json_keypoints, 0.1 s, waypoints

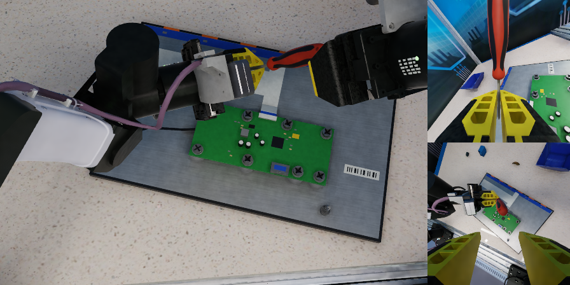R 233 -138 260, 39 35 -85, 32 -92 -23, 59. L 316 -62 126, 26 -95 -15, -87 -16 -46, 4. Camera -19 31 711, 37 -5 -93, -8 -100 2
{"right": {"points": [186.8, -179.7, 362.8, 220.4, -101.4, 269.4, 245.8, -174.4, 251.2]}, "left": {"points": [285.2, 52.7, 144.1, 306.1, -63.7, 120.7, 326.5, -59.9, 131.5]}}

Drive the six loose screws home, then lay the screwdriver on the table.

{"right": {"points": [217.0, -158.7, 321.5, 254.0, -77.9, 231.6, 281.0, -150.4, 212.8]}, "left": {"points": [285.5, 49.5, 141.6, 307.8, -67.6, 124.4, 324.7, -64.1, 134.6]}}
